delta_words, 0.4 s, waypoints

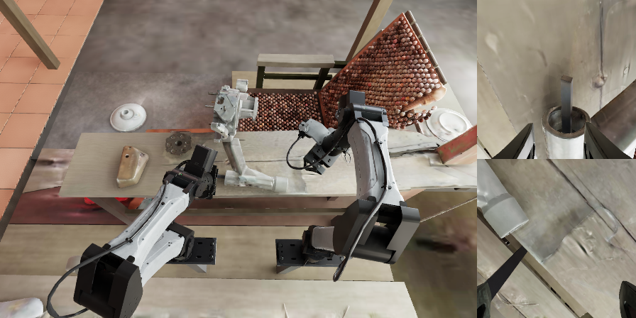R 240 663 368, -20 97 16, 65 1 76, 88. L -80 761 336, 16 88 44, 13 -47 88, 35. Camera 845, 1 88 48, 100 -1 0

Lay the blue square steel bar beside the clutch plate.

R tipaway 0 open 1 L right 8 down 26 away 10 tipaway 14 ccw 1 tipright 3 close 1
